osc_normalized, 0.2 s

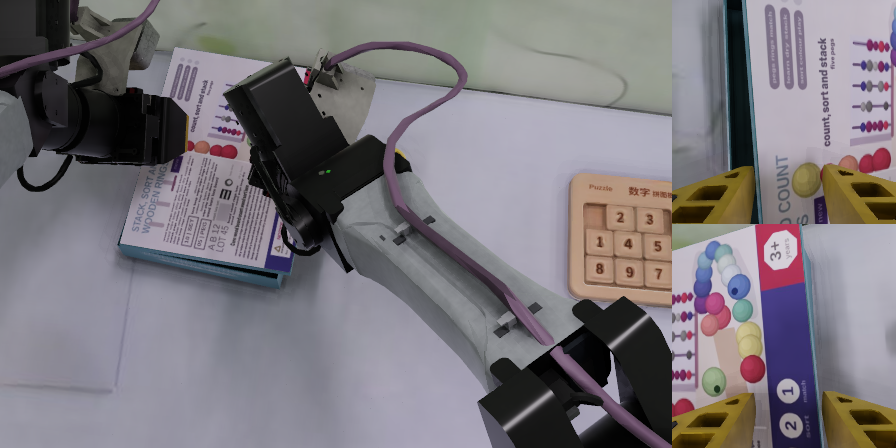R 396 71 80, 52 19 -83, -13 -95 -30, 34. L 404 212 83, 36 -36 -86, -9 -93 35, 35. Camera 56 -2 817, 35 4 -94, 11 -99 0

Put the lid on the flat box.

[0.001, 0.000, -0.058, 0.001, 0.000, -0.005, 0.27, 0.001, -0.001, -0.061, 0.007, -0.007, 0.002, 0.27]
